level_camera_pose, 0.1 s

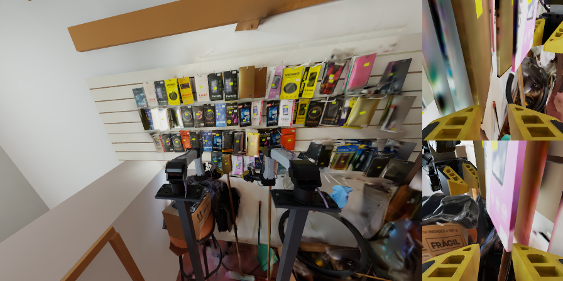R 206 650 838, -83 16 54, 55 3 84, 27. L 36 654 887, 96 14 23, 24 -2 -97, 23. Camera 694, -3 37 93, 100 8 0
R552662459417516554555503584027 L509663472596514523524498403023

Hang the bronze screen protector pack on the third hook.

R551660460418515555555500583028 L511663474596514526526499403024
